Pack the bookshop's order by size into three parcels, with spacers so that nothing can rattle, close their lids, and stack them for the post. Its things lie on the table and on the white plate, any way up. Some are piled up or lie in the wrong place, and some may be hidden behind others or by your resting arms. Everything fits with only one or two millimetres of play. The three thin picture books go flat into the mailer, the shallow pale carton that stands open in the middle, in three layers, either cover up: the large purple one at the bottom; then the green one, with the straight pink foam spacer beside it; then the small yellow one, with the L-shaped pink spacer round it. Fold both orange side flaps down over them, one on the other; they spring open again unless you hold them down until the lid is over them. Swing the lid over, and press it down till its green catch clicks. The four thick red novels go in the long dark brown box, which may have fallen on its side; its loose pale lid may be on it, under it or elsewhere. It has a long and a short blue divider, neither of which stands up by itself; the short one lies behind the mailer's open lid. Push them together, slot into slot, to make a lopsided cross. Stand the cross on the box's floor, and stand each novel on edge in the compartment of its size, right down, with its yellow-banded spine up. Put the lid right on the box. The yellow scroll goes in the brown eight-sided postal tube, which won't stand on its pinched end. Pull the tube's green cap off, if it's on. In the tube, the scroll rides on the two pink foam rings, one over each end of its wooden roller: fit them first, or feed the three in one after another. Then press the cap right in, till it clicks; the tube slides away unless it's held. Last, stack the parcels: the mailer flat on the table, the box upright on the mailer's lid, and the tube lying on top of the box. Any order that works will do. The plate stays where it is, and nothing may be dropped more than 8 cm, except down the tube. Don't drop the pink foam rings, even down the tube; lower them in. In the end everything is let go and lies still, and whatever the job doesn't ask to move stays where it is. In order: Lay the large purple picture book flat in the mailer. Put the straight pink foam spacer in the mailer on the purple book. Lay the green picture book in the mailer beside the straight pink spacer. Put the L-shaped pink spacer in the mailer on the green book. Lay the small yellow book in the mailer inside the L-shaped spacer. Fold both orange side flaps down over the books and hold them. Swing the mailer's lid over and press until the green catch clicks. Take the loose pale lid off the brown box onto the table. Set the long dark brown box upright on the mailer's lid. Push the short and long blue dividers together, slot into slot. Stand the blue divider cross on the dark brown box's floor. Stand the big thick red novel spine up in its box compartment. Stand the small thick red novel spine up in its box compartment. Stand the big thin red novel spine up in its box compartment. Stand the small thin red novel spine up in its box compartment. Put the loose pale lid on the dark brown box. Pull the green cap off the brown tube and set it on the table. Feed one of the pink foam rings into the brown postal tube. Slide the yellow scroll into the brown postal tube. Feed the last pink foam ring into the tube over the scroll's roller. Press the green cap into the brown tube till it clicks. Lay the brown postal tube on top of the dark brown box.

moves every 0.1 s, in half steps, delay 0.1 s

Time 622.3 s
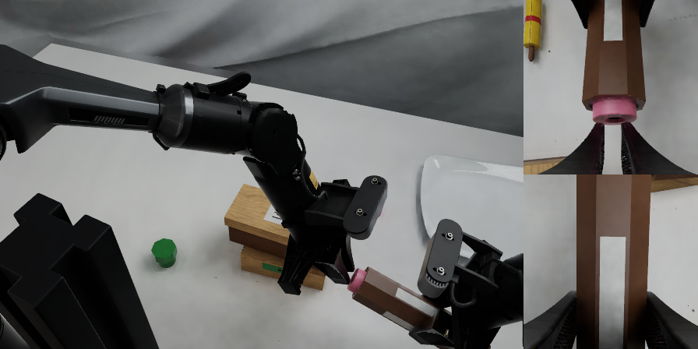C545 R549626314459589521545500589042 L527621325547586480453505412011

L519508487
L512506492
L509504497
L509504497
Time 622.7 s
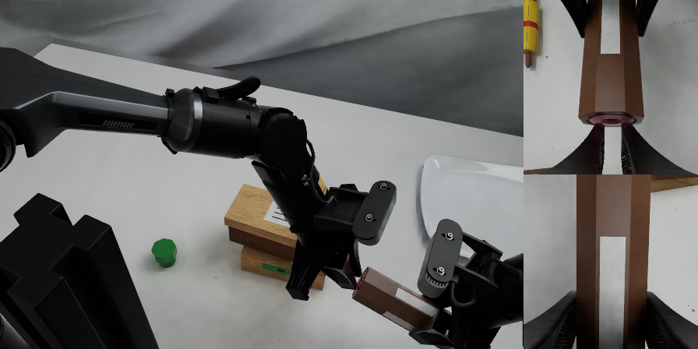C545 R549626314459589521545500589042 L529622324547586479452505412011

L507504496
L507504496
L506504498
L506502498
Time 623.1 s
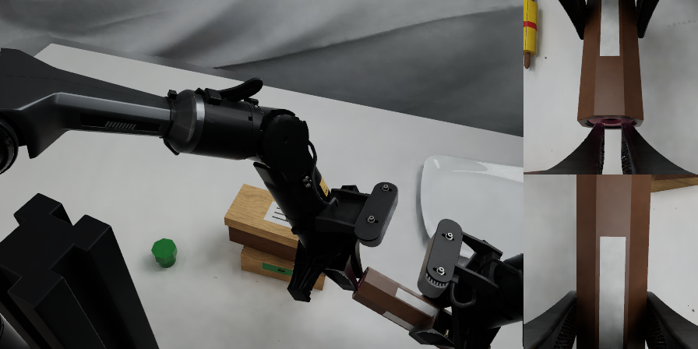C545 R549626314459589521545500589042 L529622323547586479452504412011

hold
hold
hold
hold
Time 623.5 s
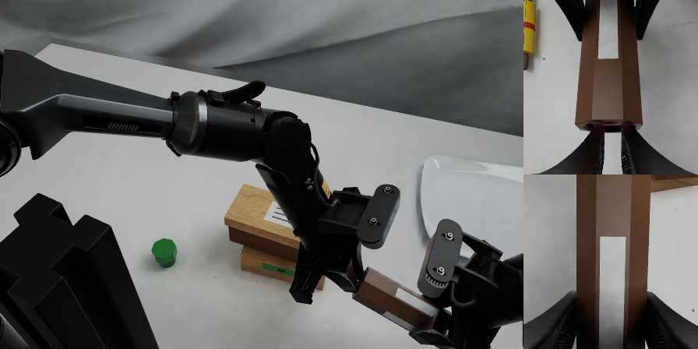C545 R549626314459589521545500589042 L530622323547586479452504412011

hold
R497500492 L491494510
R495500485 L480490515
R485500469 L460482524
R479498457 L441474531
R479498457 L486472532498502494511
R483498463 L539474529495502487511
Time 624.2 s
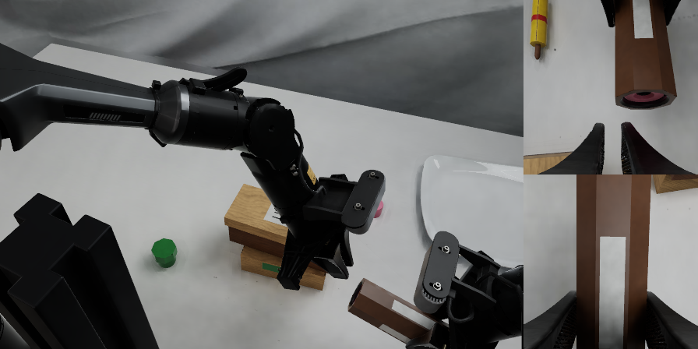C545 R547627309459589521544499590042 L526620327548586481454506412014

R488498477 L586484528492502482518
R492498484 L606494532491500480513
R495498491 L610514532489500480519
R498498494 L608526533487500481513
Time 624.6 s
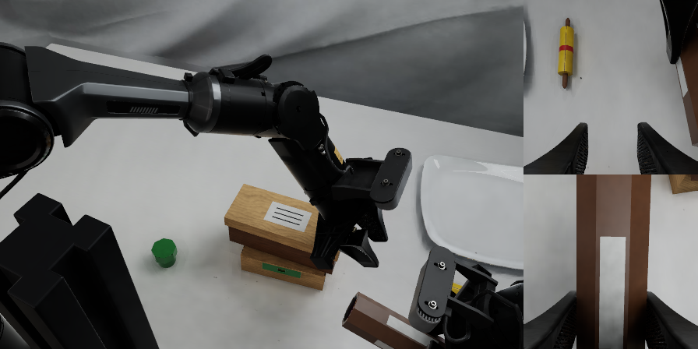C545 R545627305459589520544499590042 L539618332556580478454508412036

L600546532487500486512
L594560534487498487507
L577576529489498491500
L568586525489498493500
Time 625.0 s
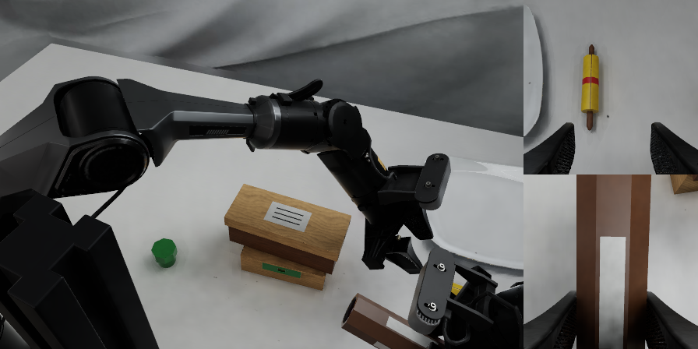C545 R544626305459589520544499590042 L556628337562574473455505411051

L549580521490498495500
L538568519492498494500
L524544515494498496500
L515524514
